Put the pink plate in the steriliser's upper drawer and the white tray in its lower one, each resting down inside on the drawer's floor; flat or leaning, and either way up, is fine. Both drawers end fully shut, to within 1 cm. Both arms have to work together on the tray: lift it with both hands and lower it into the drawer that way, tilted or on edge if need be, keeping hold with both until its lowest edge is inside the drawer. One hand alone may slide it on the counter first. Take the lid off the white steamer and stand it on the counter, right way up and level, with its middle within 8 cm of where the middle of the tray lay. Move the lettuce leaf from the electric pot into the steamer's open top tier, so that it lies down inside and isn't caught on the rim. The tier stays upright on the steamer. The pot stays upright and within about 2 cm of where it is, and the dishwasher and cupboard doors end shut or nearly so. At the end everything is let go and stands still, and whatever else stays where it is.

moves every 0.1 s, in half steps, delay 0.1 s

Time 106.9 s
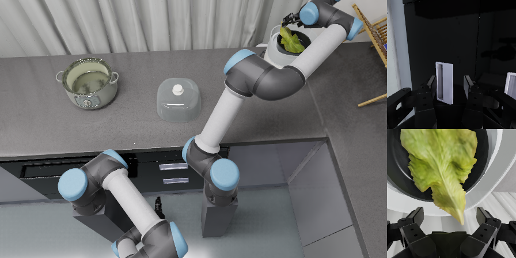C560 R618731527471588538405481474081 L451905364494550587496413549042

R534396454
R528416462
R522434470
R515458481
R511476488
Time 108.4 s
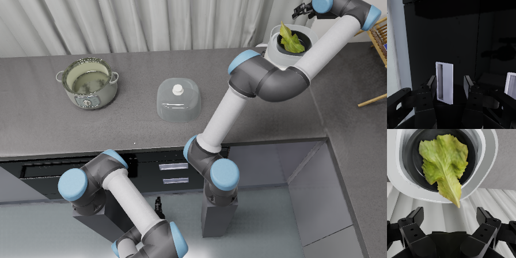C560 R622716521472588539405481474081 L451905364494550587496413549042

R502504499
R502504499
R502504499
R502502499
hold
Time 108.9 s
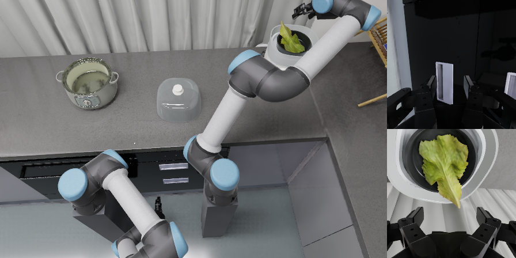C560 R622716521472588539405481474081 L451905364494550587496413549042

hold
hold
hold
hold
hold
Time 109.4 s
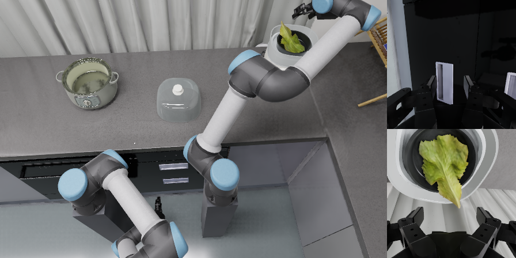C560 R623716521472588539405481474081 L451905364494550587496413549042

done
